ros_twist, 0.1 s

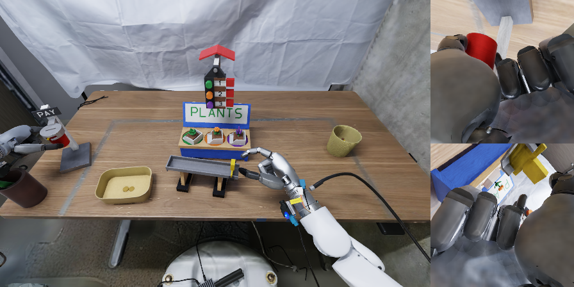R 405 -52 145, 18 95 -26, -98 19 1, 40, tips -73 -140 220, -71 -190 221, -31 -144 124, -10 -148 122, 4 -150 110. L 501 580 117, 43 -46 -78, 70 72 -4, 44, tips -55 135 228, -54 191 229, -23 143 133, -4 147 129, 10 155 118. Camera 42 15 612, 69 3 -73, 3 -100 -1

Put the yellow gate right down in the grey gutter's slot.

right_twist: {linear: {x: -0.006, y: -0.049, z: 0.030}, angular: {x: 0.00, y: 0.00, z: 0.00}}
right_gripper: {position: 0.042}
right_thumb: {thumb_x: 0.000, thumb_y: 0.000, thumb_z: 0.000}
right_index: {index_x: 0.000, index_y: 0.000, index_z: 0.000}
right_middle: {middle_x: 0.000, middle_y: 0.000, middle_z: 0.000}
right_ring: {ring_x: 0.000, ring_y: 0.000, ring_z: 0.000}
right_little: {little_x: 0.000, little_y: 0.000, little_z: 0.000}
left_twist: {linear: {x: -0.002, y: 0.004, z: -0.003}, angular: {x: 0.00, y: 0.00, z: 0.00}}
left_gripper: {position: 0.000}
left_thumb: {thumb_x: 0.000, thumb_y: 0.000, thumb_z: 0.000}
left_index: {index_x: 0.000, index_y: 0.000, index_z: 0.000}
left_middle: {middle_x: 0.000, middle_y: 0.000, middle_z: 0.000}
left_ring: {ring_x: 0.000, ring_y: 0.000, ring_z: 0.000}
left_little: {little_x: 0.000, little_y: 0.000, little_z: 0.000}
